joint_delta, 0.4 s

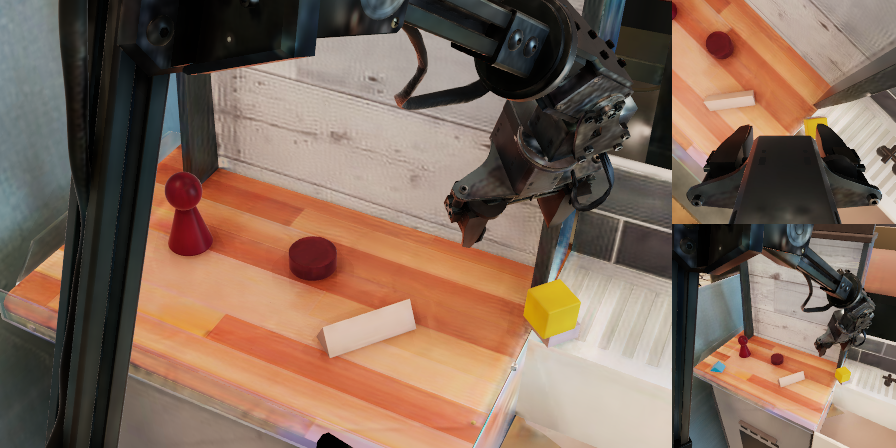R joints -17 18 16 33 47 -85, 366 -43 137, 33 30 -90, 73 -68 4, 56. Camera -124 -192 530, 67 39 -63, 50 -87 0

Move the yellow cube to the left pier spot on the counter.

R444697335569553340500
